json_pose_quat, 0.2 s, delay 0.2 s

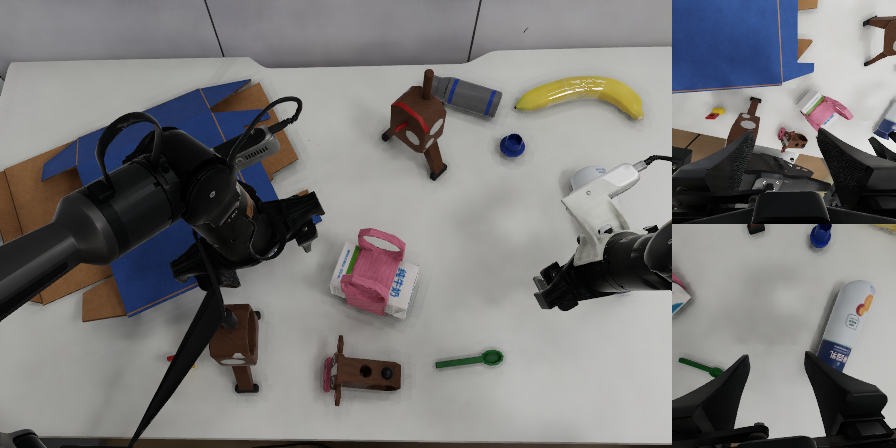R 257 -264 81, 28 21 -93, 50 -86 -4, 69. L 238 94 180, 4 -15 -99, 40 -90 15, 83. Camera -11 -21 851, 40 5 -92, 1 -100 -5
{"right": {"position": [0.257, -0.264, 0.081], "rotation": [0.067, -0.950, -0.253, -0.168], "gripper": 0.069}, "left": {"position": [0.238, 0.094, 0.180], "rotation": [0.078, 0.975, 0.207, 0.004], "gripper": 0.083}}

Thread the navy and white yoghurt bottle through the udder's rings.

{"right": {"position": [0.267, -0.324, 0.086], "rotation": [0.030, -0.977, -0.155, -0.142], "gripper": 0.068}, "left": {"position": [0.225, 0.109, 0.189], "rotation": [0.047, 0.993, 0.096, 0.054], "gripper": 0.082}}
